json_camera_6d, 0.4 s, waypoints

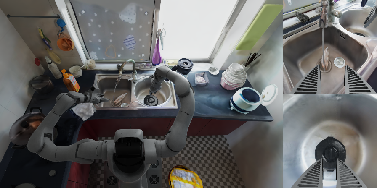R 106 -2 1409, -11 43 90, 87 -40 30, 35. L -305 30 1251, 42 1 91, 76 55 -36, 62. Camera 1329, 2 -57 -82
{"right": {"position": [0.106, -0.002, 1.409], "rotation": [-0.484, -0.812, 0.327, 0.868, -0.399, 0.295], "gripper": 0.035}, "left": {"position": [-0.305, 0.030, 1.251], "rotation": [0.502, -0.836, -0.222, 0.755, 0.549, -0.358], "gripper": 0.062}}

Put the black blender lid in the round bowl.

{"right": {"position": [0.107, -0.011, 1.382], "rotation": [-0.479, -0.816, 0.324, 0.870, -0.393, 0.297], "gripper": 0.036}, "left": {"position": [-0.306, 0.031, 1.251], "rotation": [0.502, -0.837, -0.219, 0.755, 0.548, -0.361], "gripper": 0.064}}
